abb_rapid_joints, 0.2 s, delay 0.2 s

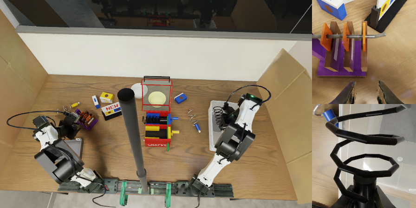R joints -33 114 102 -87 -12 -36, 308 -409 140, -2 26 -96, 3 -96 -27, 20. L joints 47 88 56 -43 44 70, 287 393 123, 63 -33 -71, -46 -89 0, 24. Camera -112 -36 1008, 54 0 -84, 3 -100 2
T_ROB_R: MoveAbsJ [-32.7,114.1,101.8,-86.5,-12.3,-36.3], vmax, fine, tool0;
T_ROB_R: g_MoveTo 20.1;
T_ROB_L: MoveAbsJ [46.9,87.7,56.3,-43.4,43.8,70.1], vmax, fine, tool0;
T_ROB_L: g_MoveTo 23.7;

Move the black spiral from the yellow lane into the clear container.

T_ROB_R: MoveAbsJ [-35.1,119.4,99.0,-77.3,-13.7,-32.7], vmax, fine, tool0;
T_ROB_R: g_MoveTo 0.0;
T_ROB_L: g_MoveTo 24.2;
